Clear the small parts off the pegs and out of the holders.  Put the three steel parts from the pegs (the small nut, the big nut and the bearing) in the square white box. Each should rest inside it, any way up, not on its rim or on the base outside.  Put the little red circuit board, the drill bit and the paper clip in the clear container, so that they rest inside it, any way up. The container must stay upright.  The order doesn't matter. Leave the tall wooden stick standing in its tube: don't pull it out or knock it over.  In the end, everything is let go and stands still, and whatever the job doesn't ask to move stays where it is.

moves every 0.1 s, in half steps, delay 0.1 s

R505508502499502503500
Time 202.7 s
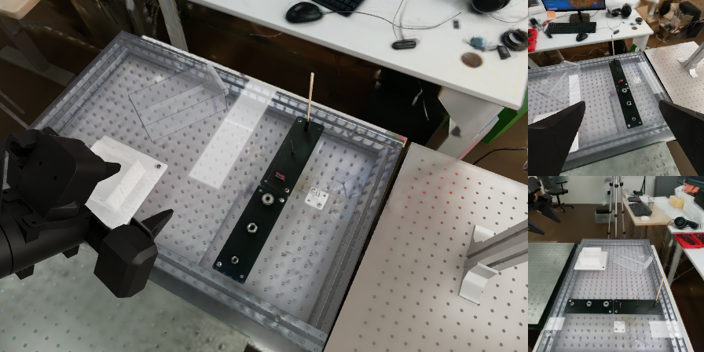C563 R467591290550563559577500436086

R517530507493504508500
R534560514485508519500
R547590519478512527500
R555614517471516532500
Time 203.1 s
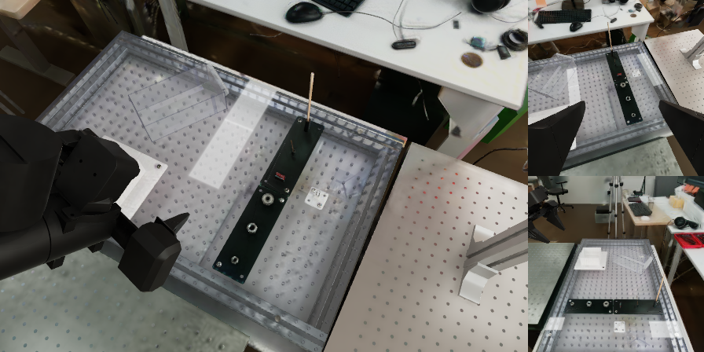C563 R472600292546572552574501433086

R556634510469520536500
R555646499468522538500
R547654490467522541500
R536650482468522538500
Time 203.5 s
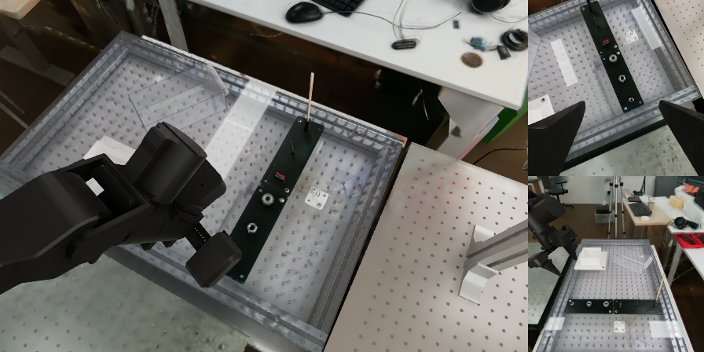C563 R482628293530591529564503423086

R524640477470520535500
R516618474477516529500
R510588479482512522500
R505552487488508512500
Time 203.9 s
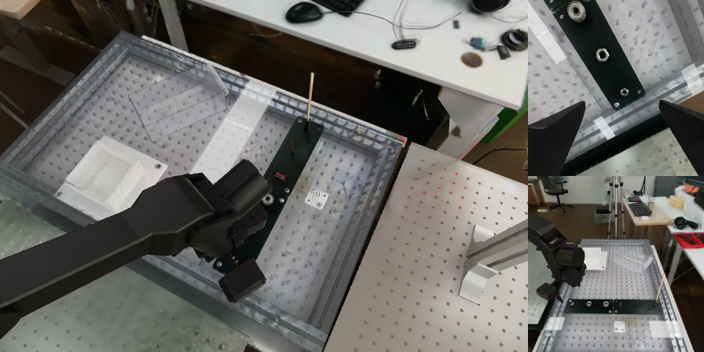C563 R487654288510599507553501415086

R503520496496504504500
R502504499
hold
hold
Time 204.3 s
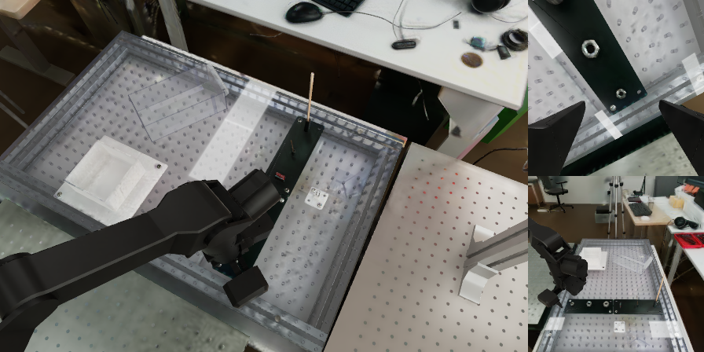C563 R487659287507600504551500414086

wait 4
R501508502500500500484
R498520501499500503484
R500526500499500503479
R501526502501500502489
R502524504500500500476
